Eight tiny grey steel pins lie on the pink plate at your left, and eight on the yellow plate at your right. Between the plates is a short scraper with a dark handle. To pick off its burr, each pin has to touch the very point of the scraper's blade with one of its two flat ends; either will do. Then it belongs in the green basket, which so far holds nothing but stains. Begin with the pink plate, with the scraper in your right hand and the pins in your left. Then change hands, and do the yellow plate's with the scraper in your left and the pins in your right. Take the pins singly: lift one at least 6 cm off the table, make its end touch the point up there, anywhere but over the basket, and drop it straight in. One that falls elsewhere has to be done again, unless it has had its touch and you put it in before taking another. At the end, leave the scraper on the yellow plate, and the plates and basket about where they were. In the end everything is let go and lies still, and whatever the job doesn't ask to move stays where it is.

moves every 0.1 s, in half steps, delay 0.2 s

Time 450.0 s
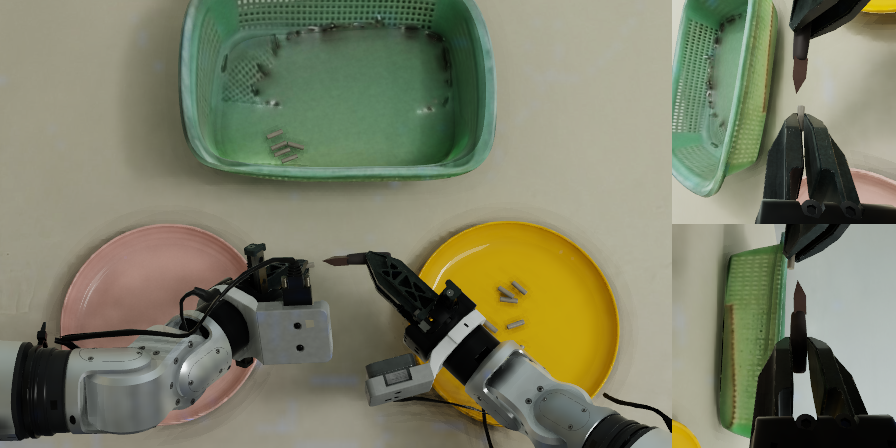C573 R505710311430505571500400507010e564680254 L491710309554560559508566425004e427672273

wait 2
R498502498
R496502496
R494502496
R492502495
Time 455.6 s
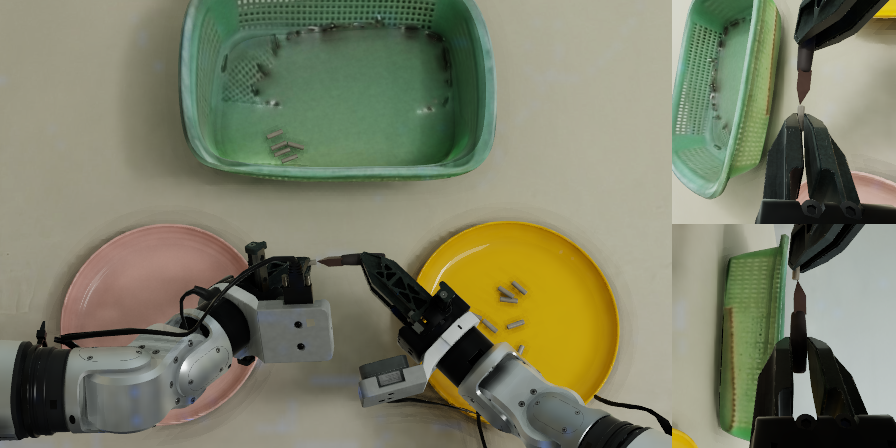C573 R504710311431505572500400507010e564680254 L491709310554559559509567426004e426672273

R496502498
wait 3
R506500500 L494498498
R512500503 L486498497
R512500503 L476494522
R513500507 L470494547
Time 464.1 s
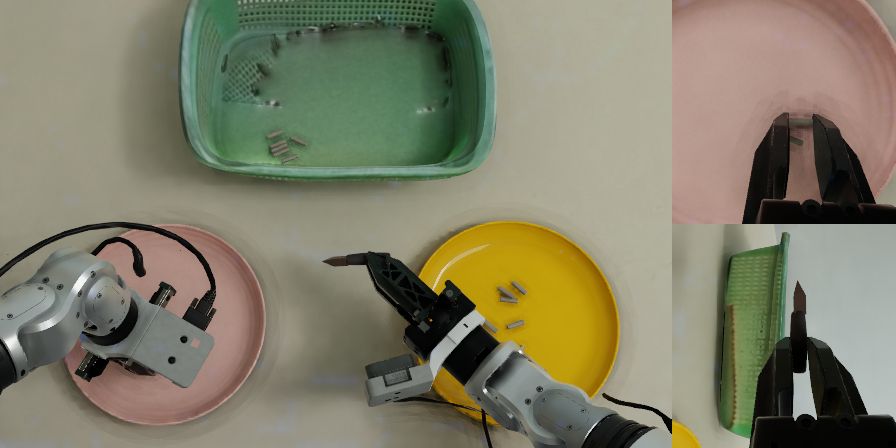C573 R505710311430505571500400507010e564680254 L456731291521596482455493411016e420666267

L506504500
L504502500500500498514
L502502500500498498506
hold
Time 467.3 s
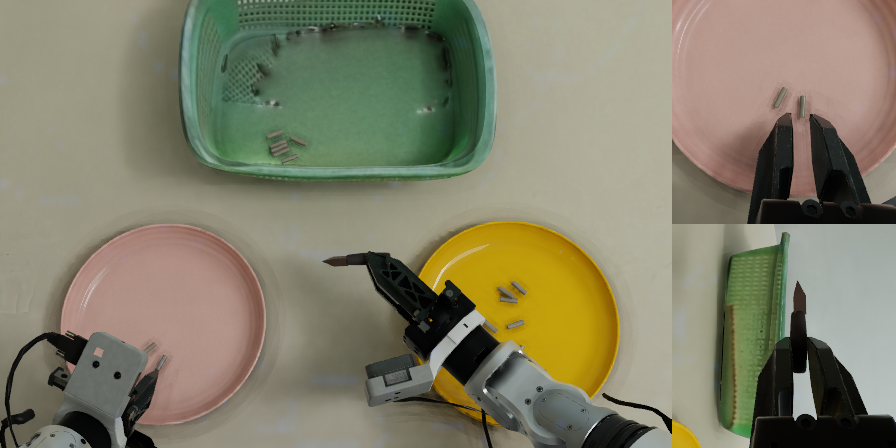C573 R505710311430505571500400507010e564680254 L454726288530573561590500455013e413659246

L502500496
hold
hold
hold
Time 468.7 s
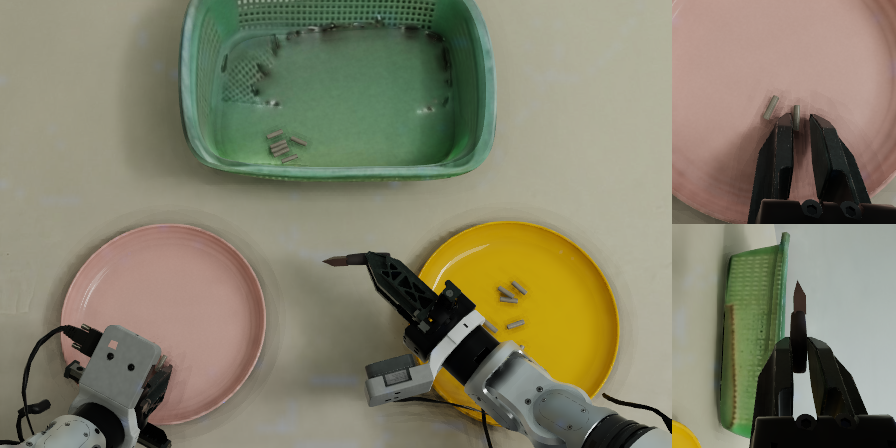C573 R505710311430505571500400507010e564680254 L456731290532574559589498454013e413664249

L496506502
L496506500498502502487
L496506498498502502487
L496506498
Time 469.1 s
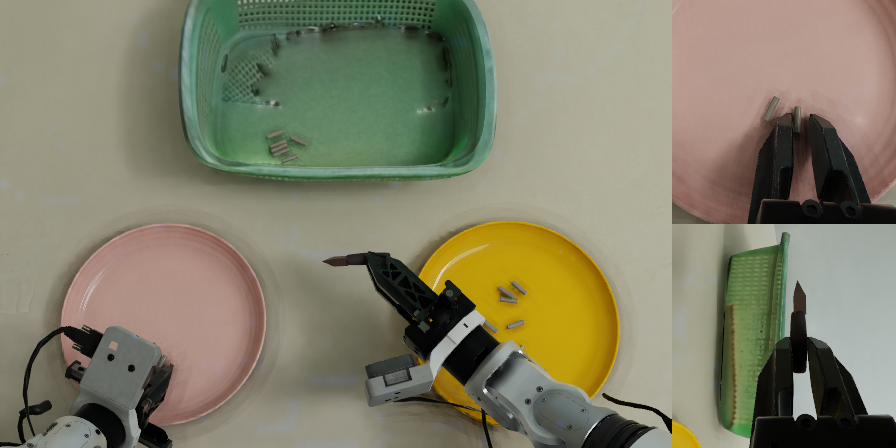C573 R505710311430505571500400507010e564680254 L456731290533573560589497454008e413665249

L494506498
L496506498
L496506498
L496506498
L496506498
L496506498
L496506498
L496498500
L498490502
L500478504500502504497
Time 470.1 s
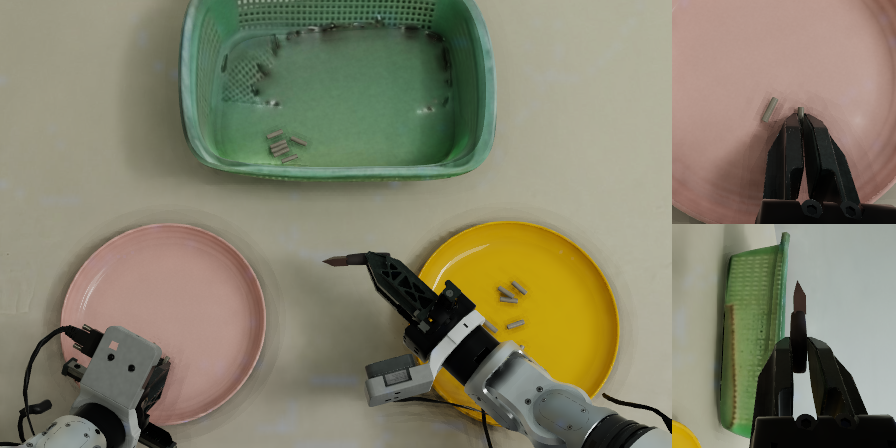C573 R505710311430505571500400507010e564680254 L456732290534573560589497454004e413665249

L509466507504506504497
L534454521519524513497
L555450532530542522497
L571448540540558529497
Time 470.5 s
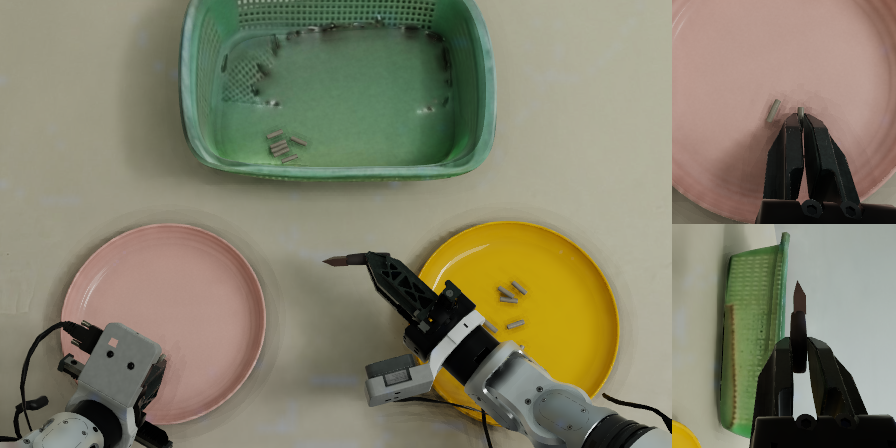C573 R505710311430505571500400507010e564680254 L456728291532574560587501451004e413663249

L574450544543562535497
L574452546545564537497
L572452546545564537497
L570454545545562537497
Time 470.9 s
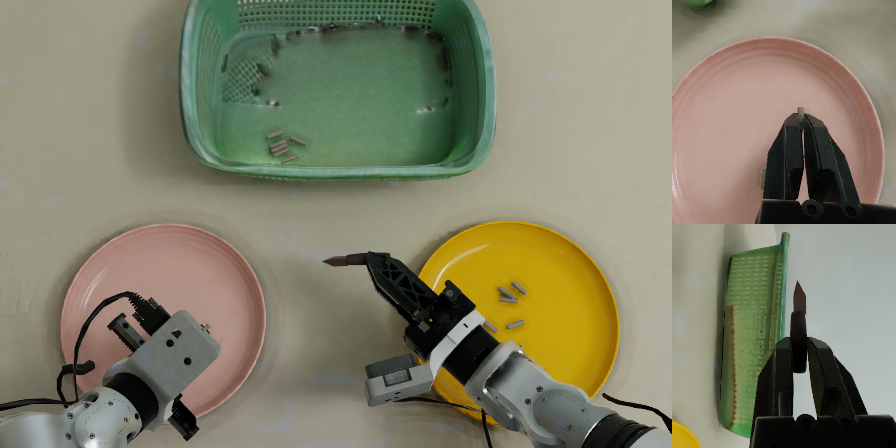C573 R505710311430505571500400507010e564680254 L469720297542566562565526429004e415665255

L570454547545560537497
L568460545541552531497
L564466543536544527497
L551478530523524516497
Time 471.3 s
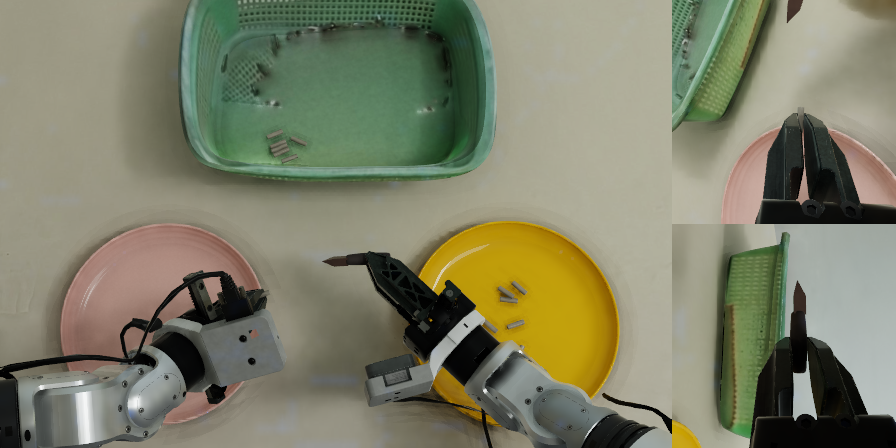C573 R505710311430505571500400507010e564680254 L482712304553560560527555421004e420667266

L538486523515510509497
L519490515506500504497
L509486513
L503484512
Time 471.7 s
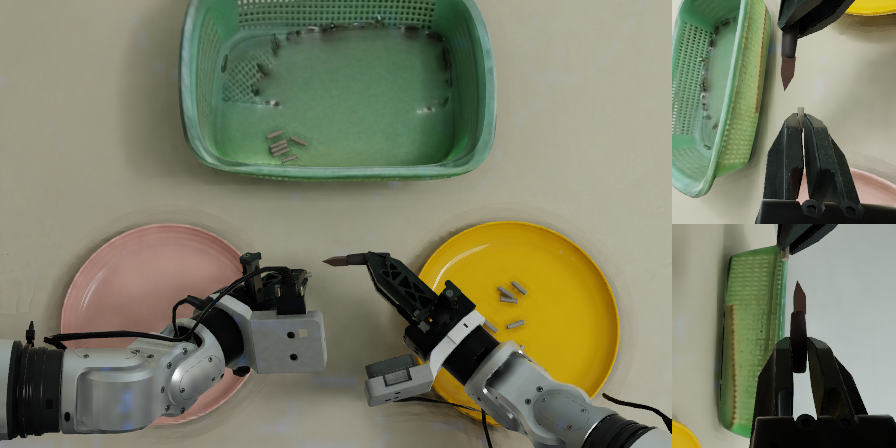C573 R505710311430505571500400507010e564680254 L491711307556560558508565424004e426668273

L507484509506500496497
L507482509506500496497
L507484509504500496497
L505488508
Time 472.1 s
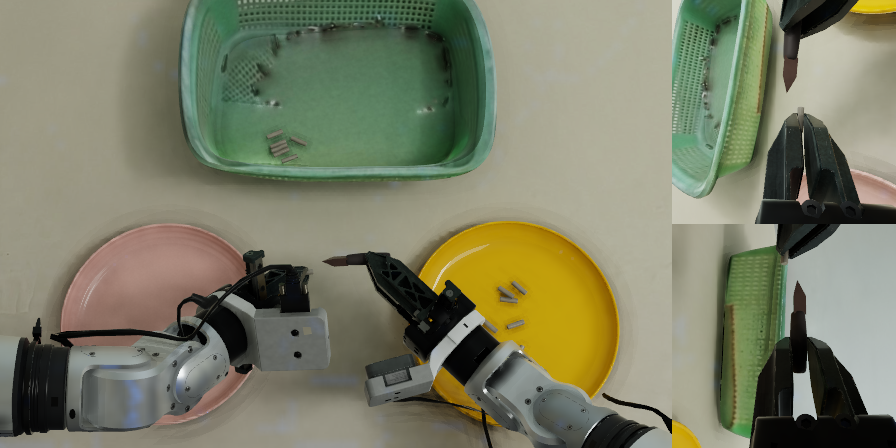C573 R505710311430505571500400507010e564680254 L491711308555560558509565425004e426668273

L504492504
L502496502
hold
hold
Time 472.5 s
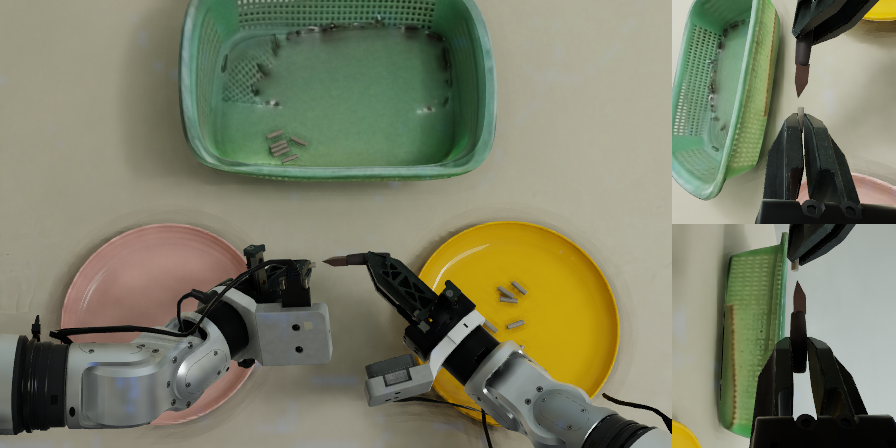C573 R505710311430505571500400507010e564680254 L491709309556558559510566426004e427668273

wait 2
R498500498
R496502496
R494502494
R491502493
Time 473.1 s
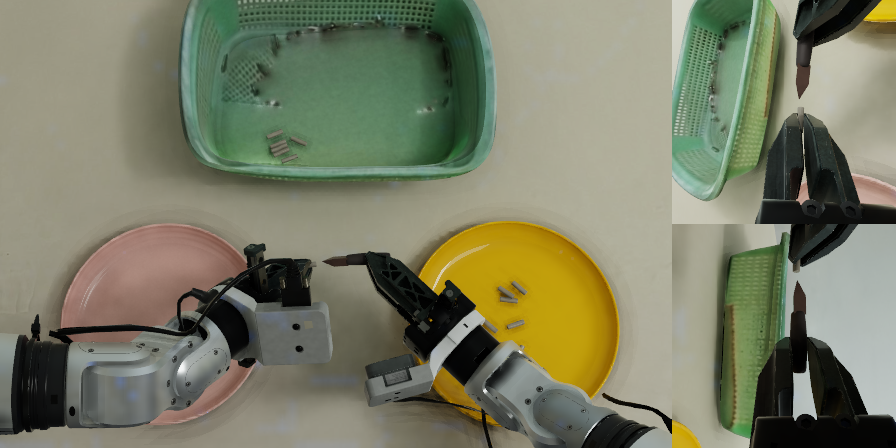C573 R505710311430505571500400507010e564680254 L492709309556558559510566426004e427668273

R492502495
R492502497
R494502496
R494502496
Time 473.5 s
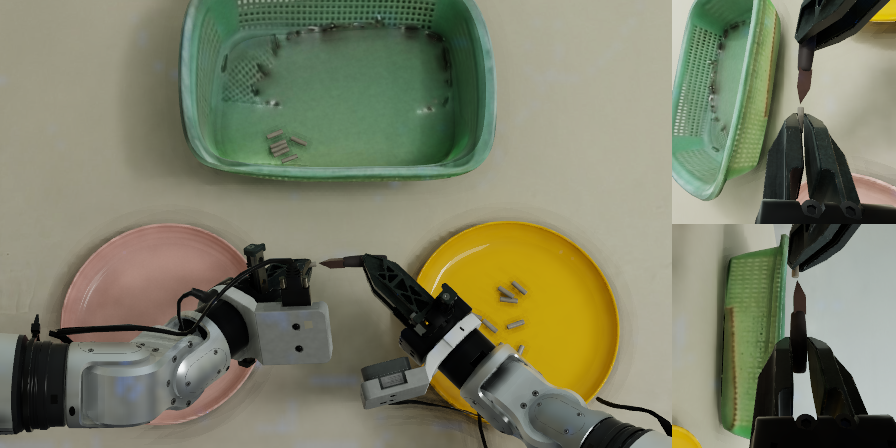C573 R504710310431505572500400507010e564680253 L491709309556558559510566426004e426668273

R494502496
R496504496
R496504496
R496502496
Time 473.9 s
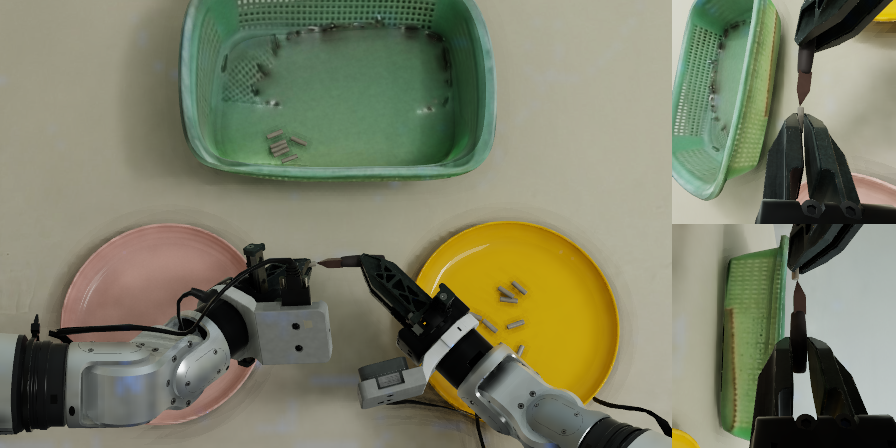C573 R504710310431505572500400507010e564680254 L491709309556558559510566426004e426668273

R496502496
R496502496
R496502496
R498502498
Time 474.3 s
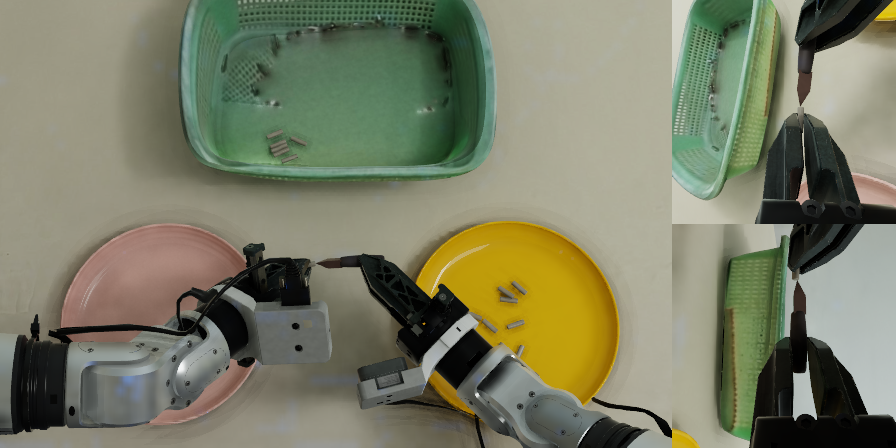C573 R504710310431505572500400507010e564680254 L491709309556558559510566426004e426668273

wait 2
R506500502 L494498498
R513498507 L486498497
R513498509 L478494522
R515494513 L471494544
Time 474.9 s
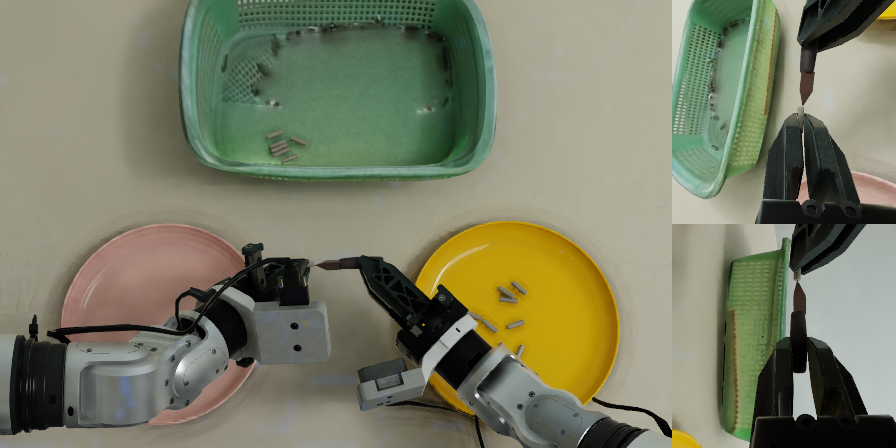C573 R503710309430505571500400508010e564680254 L491709309556558559510566426004e426667273

R511494511 L468494577496498500497
R511492509 L471492595494496500497
R509492509 L478496604484488495497
R509492509 L483496610475480490497
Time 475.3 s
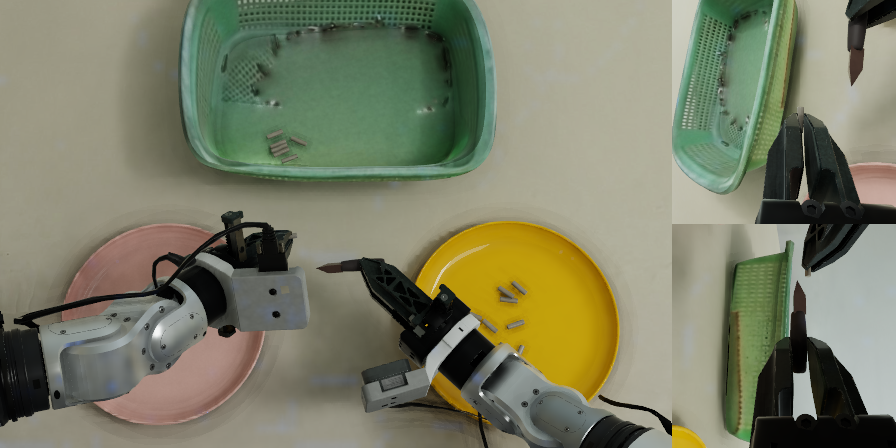C573 R504711309429506570500400508010e564680254 L487708317556559558511565425004e425665272

R509494509 L485504610459468483497
R507496508 L484510608448460480497
R504498506 L483508590452462482497
R502498502 L480506572461466485497
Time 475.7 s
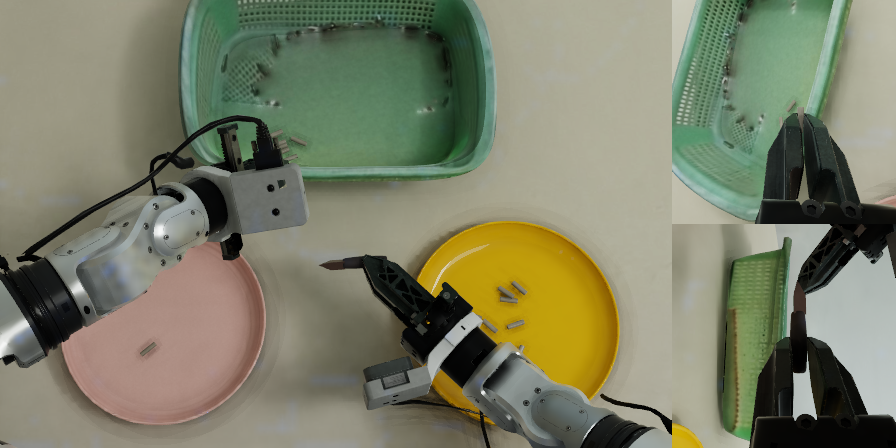C573 R505710310430506571500400508010e564680254 L486709334554565552521550416004e432666278

L479502540477478492514
L484498521490488497511
L487496507498494498507
L494494504
